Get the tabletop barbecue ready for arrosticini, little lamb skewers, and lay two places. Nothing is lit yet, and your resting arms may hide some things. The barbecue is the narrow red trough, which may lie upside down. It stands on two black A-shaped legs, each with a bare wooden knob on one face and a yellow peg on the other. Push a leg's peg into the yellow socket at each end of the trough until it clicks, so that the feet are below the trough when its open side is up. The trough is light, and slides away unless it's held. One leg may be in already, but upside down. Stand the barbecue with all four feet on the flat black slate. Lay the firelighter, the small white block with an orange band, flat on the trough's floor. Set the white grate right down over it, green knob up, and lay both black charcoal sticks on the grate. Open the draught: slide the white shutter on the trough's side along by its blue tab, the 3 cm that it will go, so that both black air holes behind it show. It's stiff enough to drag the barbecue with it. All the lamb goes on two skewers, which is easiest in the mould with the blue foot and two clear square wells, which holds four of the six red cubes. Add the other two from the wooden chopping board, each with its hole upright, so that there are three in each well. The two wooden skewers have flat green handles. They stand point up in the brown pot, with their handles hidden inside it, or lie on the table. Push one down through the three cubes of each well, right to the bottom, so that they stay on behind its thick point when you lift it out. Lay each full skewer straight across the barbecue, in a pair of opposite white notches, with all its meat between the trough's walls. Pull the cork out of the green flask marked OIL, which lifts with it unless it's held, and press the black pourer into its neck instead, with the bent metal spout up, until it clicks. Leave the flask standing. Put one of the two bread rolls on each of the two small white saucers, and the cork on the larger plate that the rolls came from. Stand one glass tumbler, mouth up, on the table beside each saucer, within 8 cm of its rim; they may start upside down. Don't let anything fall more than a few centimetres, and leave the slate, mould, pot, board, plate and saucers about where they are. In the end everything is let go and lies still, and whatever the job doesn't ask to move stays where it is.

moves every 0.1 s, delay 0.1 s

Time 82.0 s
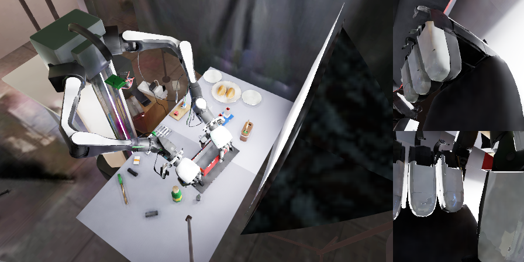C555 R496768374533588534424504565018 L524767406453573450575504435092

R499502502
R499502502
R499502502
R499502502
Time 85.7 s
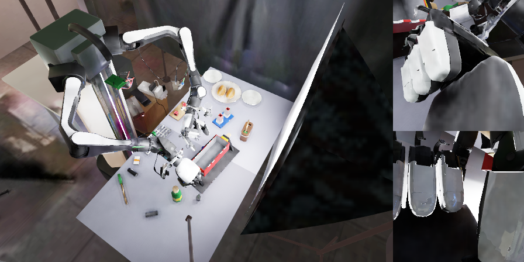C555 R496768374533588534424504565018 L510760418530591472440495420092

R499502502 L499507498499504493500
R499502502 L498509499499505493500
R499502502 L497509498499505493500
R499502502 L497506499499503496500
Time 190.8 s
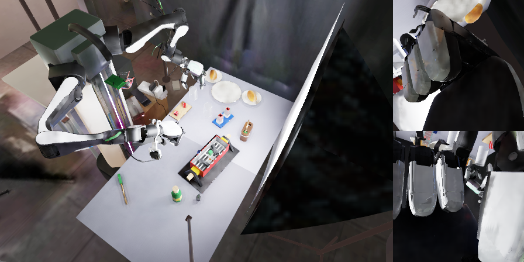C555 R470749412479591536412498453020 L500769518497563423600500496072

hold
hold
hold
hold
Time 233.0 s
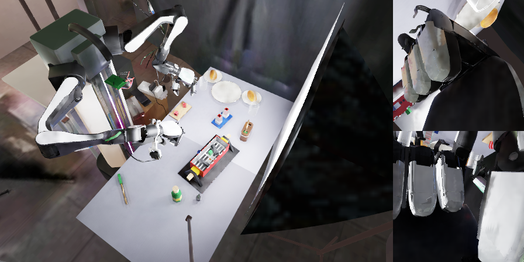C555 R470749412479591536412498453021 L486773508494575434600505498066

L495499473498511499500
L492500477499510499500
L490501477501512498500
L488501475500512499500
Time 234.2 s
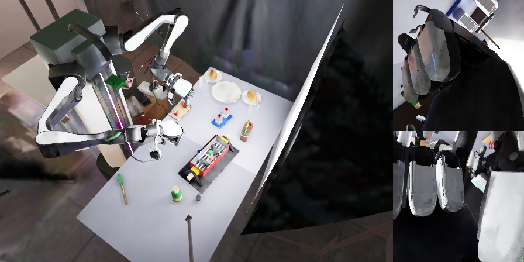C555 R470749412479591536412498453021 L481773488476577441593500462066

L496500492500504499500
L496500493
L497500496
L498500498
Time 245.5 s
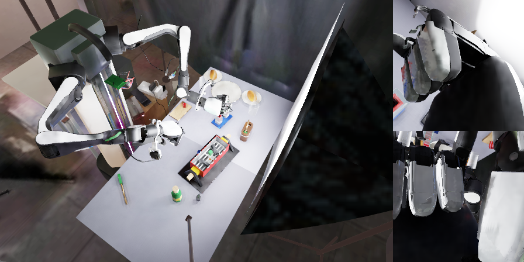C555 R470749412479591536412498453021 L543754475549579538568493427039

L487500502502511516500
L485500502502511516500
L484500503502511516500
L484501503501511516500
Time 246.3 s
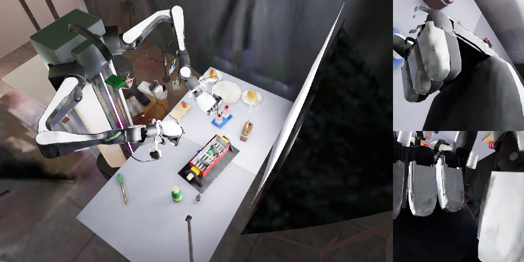C555 R470749412479591536412498453021 L531757475520593531538522410039

L483506509500512515500
L482507509499511515500
L481507508499511515500
L482506509500512515500
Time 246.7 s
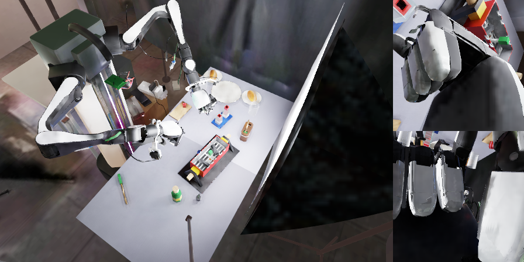C555 R470749412479591536412498453021 L522760476505596527515526405039

L484505510500514514500
L485505510500515512500
L481507510498512515500
L478509508497513515500
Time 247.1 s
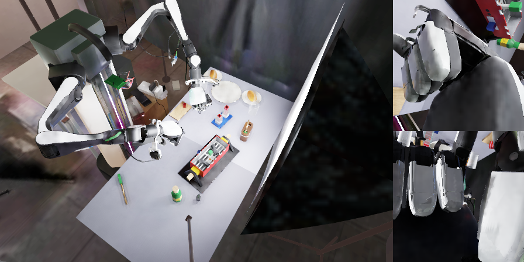C555 R470749412479591536412498453021 L514763479491596526492526404039

L475511508497512516500
L475511509497512516500
L475511509497513516500
L477511510497512515500
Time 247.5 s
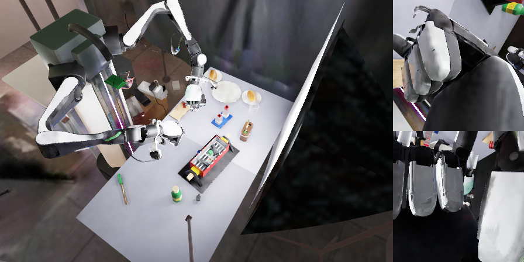C555 R470749412479591536412498453021 L505766483476594525471518406039

L481511509497510512500
L484509507497508510500
L486507506498506509500
L489506505498505507500
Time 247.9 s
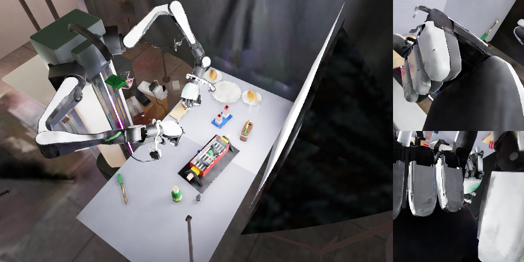C555 R470749412479591536412498453021 L498770486465590526456508410039

L492505504498504505500
L493504503499503504500
L493504503499503504500
L493504503499503504500
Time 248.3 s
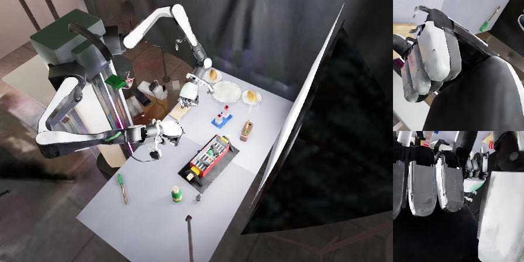C555 R470749412479591536412498453021 L494771488460588526451503413039

L494504503499503504500
L496503502499502502500
L498502501
hold
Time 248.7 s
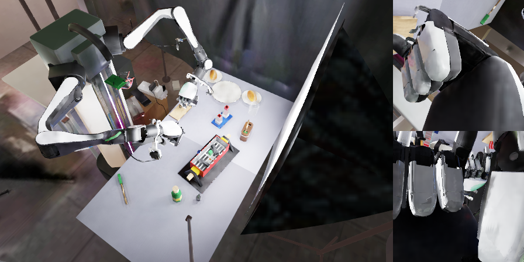C555 R470749412479591536412498453021 L492772489458587526448501414039

hold
hold
L500501502501492503500
L501502505501485504500
L501503507502482505500
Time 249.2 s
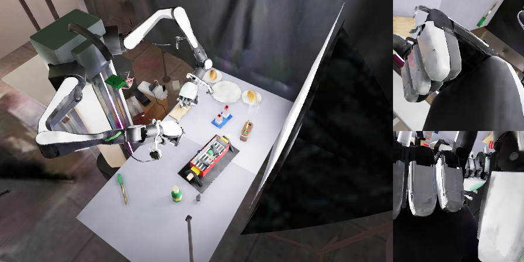C555 R470749412479591536412498453021 L493773489454586522454499411039

L498503507503481506500
L499503506502481506500
L499503506502481506500
L499503506502481506500
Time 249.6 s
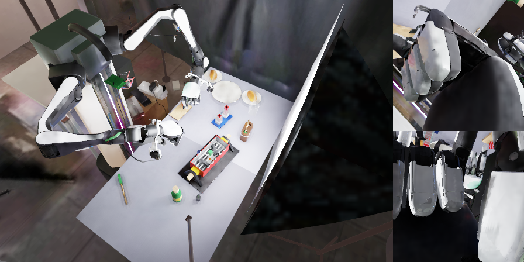C555 R470749412479591536412498453021 L493774491444582511479499402039

L498503506502481506500
L494507505501486505500
L491510503501491504500
L491509501501495503500
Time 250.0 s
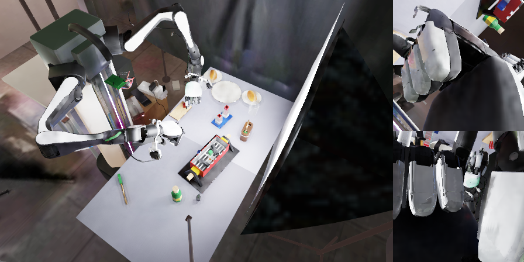C555 R470749412479591536412498453021 L493776493438578500501500400039

L490508500500498502500
L492507499
L493507500
L493506499
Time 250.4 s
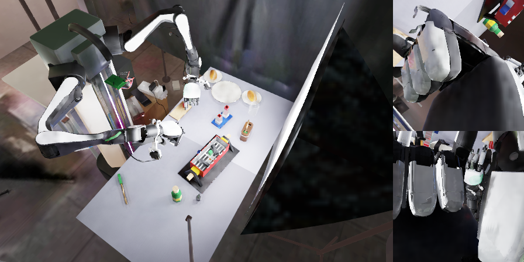C555 R470749412479591536412498453021 L490779493437577498504500400039

L494506500
L494506500
L496504500
L497501500
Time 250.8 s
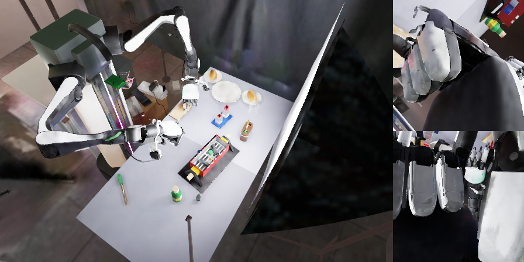C555 R470749412479591536412498453021 L488781493436577498504500400039

L499500500
hold
L500500500500500500460
L500500500500500500460
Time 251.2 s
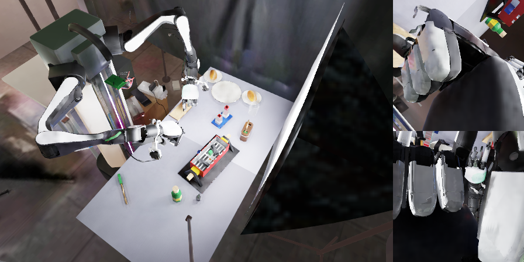C555 R470749412479591536412498453021 L488781493436577498504500400034

L500500500500500500474
L500500500500500500486
L500500500500500500486
L500500500500500500486
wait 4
L501484499
L502468498
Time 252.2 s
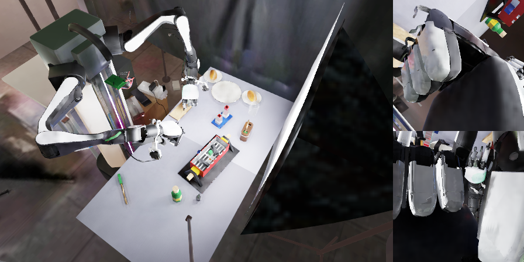C555 R470749412479591536412498453021 L488780493436576498504500400019

L513466494505498494490
L524472489511496488490
L529478485513495486490
L532480484512495485490
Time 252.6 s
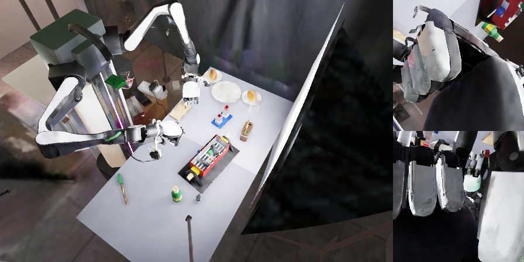C555 R470749412479591536412498453021 L491772491440580502507507400019

L525486489507496488490
L525488489506495487490
L525490487508493486490
L529489482507492483490
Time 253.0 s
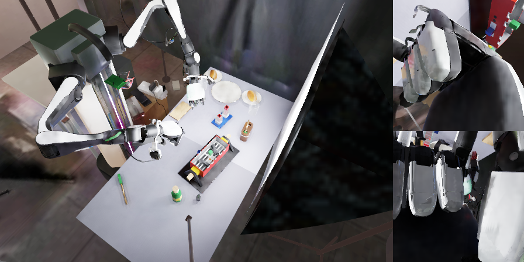C555 R470749412479591536412498453022 L502766485454588510517520404019

L526490481507492482490
L525490481507491483490
L522489480506490485490
L520489480506489487490
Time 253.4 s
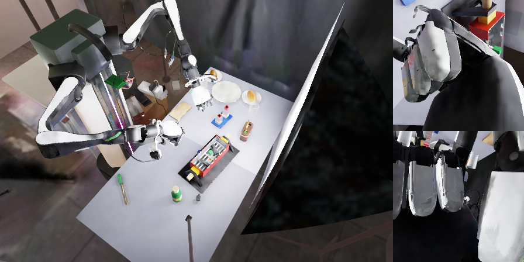C555 R470749412479591536412498453022 L513761480476596515535523409019

L520489481506490485490
L520491482506492484490
L520493483506493483490
L517496484505493482490
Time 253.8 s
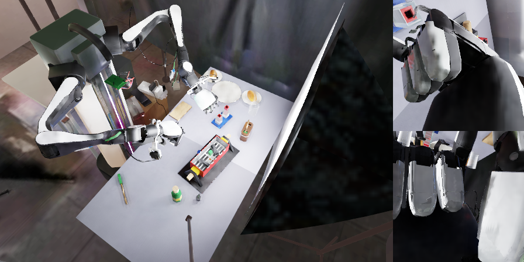C555 R470749412479591536412498453022 L521757475491598520550522416019

L514498484505493482490
L514499487504493482490
L512500486503493482490
L512500487503494481490
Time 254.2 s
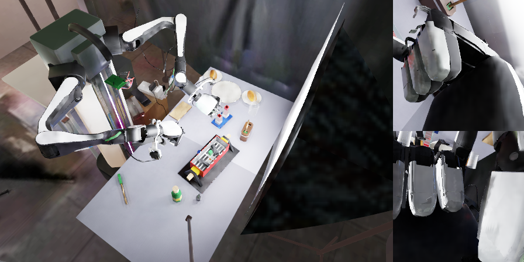C555 R470749412479591536412498453022 L527756470512596525563513424019

L511501487503494482490
L510502488503493482490
L509503489502493482490
L506503490502493482490
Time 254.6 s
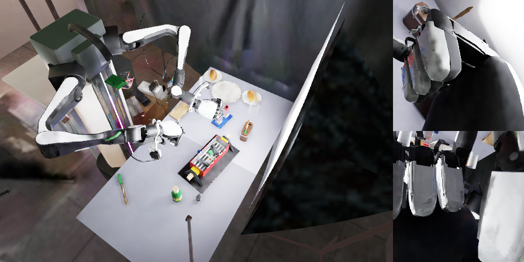C555 R470749412479591536412498453022 L533755467533589532572498431019

L504503492502493482490
L501506493501496489490
L499509495500499496490
L499509497
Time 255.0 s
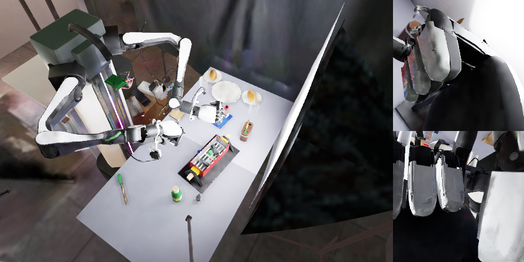C555 R470749412479591536412498453022 L535756464548579537576483437019

L500508499
L501507500500499498490
L501504500
L500503499
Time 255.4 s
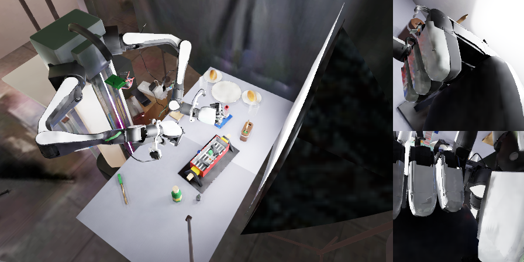C555 R470749412479591536412498453022 L535759464549578538576482437019

hold
hold
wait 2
L500503498502499501490
L500506497504497503490
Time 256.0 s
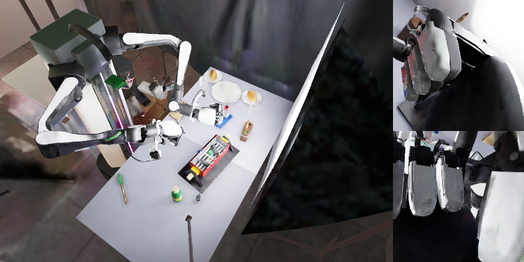C555 R470749412479591536412498453022 L535759464550578538576482437019

L499506497502498503490
L499506497
L500506499
L500506500
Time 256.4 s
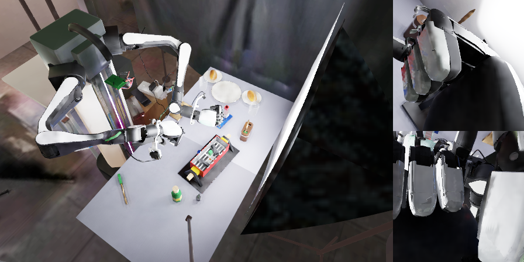C555 R470749412479591536412498453022 L535762464547578541578486439019

L500504502504501500490
L499502504507501499490
L499502503510501499490
L499503501513501499490
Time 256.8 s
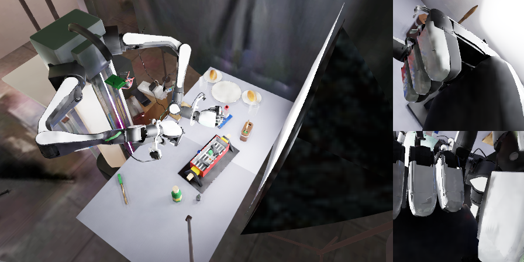C555 R470749412479591536412498453022 L535762465548575546577489438019

L499503499508501500490
L499503498
hold
hold
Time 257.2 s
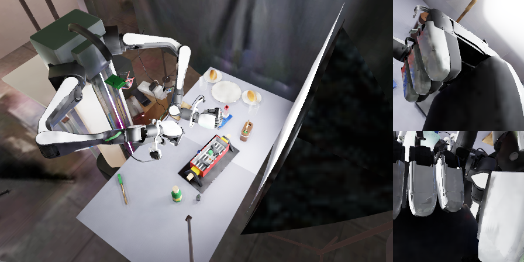C555 R470749412479591536412498453022 L535763464549570552577494436019

hold
R501498485503505500540 L500500500500500500537
R503496470506510500540 L500500500500500500537
R503497462506513501536 L500500500500500500528
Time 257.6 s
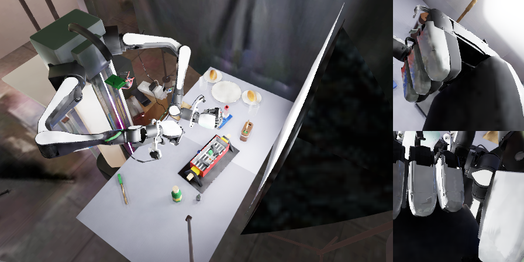C555 R470748411480590540411500455036 L535763465549570552577494436026

R503498456506515501524 L500500500500500500517
R502497457507514500516 L500500500500500500511
R501498462506512500510 L500500500500500500508
R500498461506513500508 L498488499500500500506
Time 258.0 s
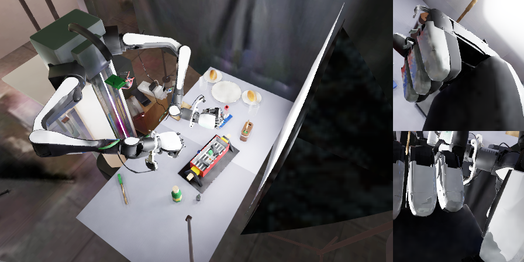C555 R472746397488585551404504471060 L535763465549570552577494436044

R500498460507514500506 L496476497499499500505
R500499463506512500505 L495476496498499500505
R500499461506513500505 L495480494495500501505
R501499460508513499505 L494485492493500504505
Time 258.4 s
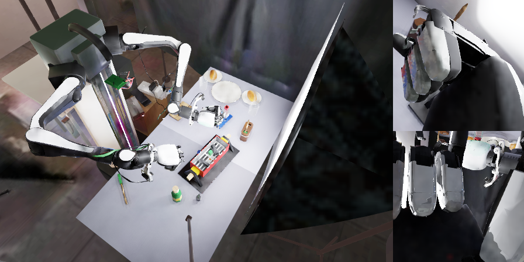C555 R472745386497581559401507486062 L534757463549570552577494436045

R500500464506512499505 L494489493494500505505
R500502462506513500505 L491494486491500506500
R502502461508513499505 L488497478487501508500
R502502468506510499505 L489499480490501507500
